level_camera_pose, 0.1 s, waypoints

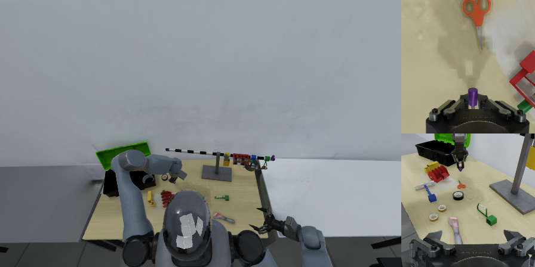R 270 1040 296, -67 57 47, 57 0 82, 103. L -245 1204 597, -18 98 11, -50 0 -87, 16. Camera 1242, -2 74 68, 100 3 0
R567760324433557547557500582103 L439801399482598511450500413016

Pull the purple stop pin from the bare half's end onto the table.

R567760324433557548558500582103 L439804399483598511451501413000
